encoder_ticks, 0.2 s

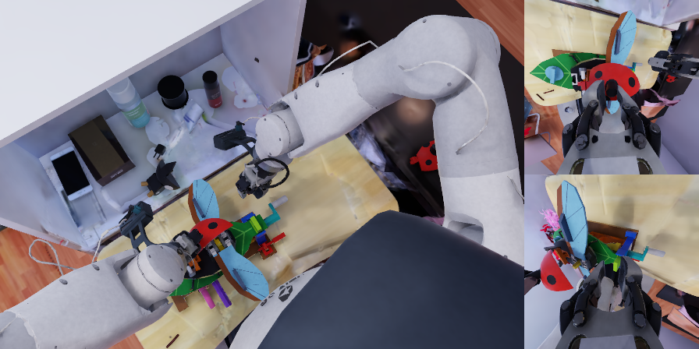R joints 24 -70 -66 -103 83 7 19, 363 -78 188, 0 42 -91, -1 -91 -42, 23. L joints -28 -62 56 -127 -89 17 13, 327 80 258, 27 -35 -90, 10 -92 38, 18. Camera 131 39 1150, 25 -17 -95, -57 -82 0
2320,1255,1301,877,2990,2128,2264,23,1728,1340,2688,602,1038,2236,2201,18

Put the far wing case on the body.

2320,1255,1301,877,2990,2128,2264,24,1741,1335,2691,616,1044,2231,2199,0
